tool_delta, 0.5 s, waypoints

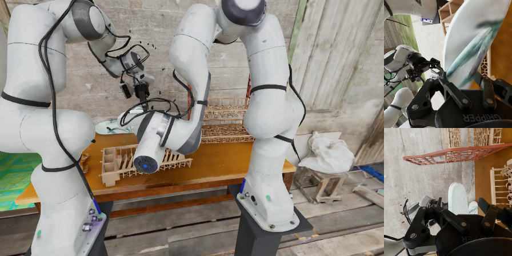R -134 299 742, -2 3 100, -10 99 -3, 88. L -233 294 851, 27 69 -67, -8 71 70, 67. Camera 535, 0 40 92, 100 0 0

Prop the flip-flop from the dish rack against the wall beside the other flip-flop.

R506497498502501503499 L491588469474547571460
